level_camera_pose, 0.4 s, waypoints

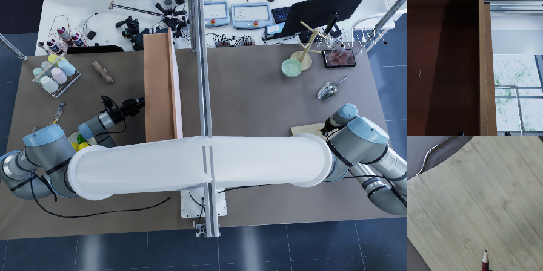R 718 1561 530, 1 100 -1, -46 0 -89, 6. L -303 1219 568, 85 1 52, 2 -100 0, 49. Camera 1633, 0 95 31, 100 0 0
R680890382501600499454500411006 L424805392585501552502400500049

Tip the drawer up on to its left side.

R680890382500600499454500411000 L423805391586501552502400500048
